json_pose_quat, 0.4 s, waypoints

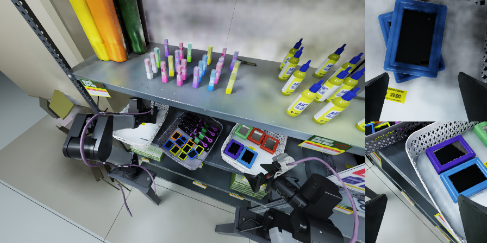R 161 -207 142, 66 67 -34, 71 -71 -1, 87. L 320 390 48, 78 15 -61, 18 -98 -1, 83. Camera -120 1 700, 58 22 -79, 35 -94 0
{"right": {"position": [0.161, -0.207, 0.142], "rotation": [0.224, -0.757, -0.311, -0.528], "gripper": 0.087}, "left": {"position": [0.320, 0.390, 0.048], "rotation": [0.047, -0.893, -0.080, -0.441], "gripper": 0.083}}

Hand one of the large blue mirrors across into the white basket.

{"right": {"rotation": [0.224, -0.757, -0.312, -0.529]}, "left": {"position": [0.318, 0.399, 0.057], "rotation": [0.067, -0.877, -0.128, -0.458], "gripper": 0.087}}
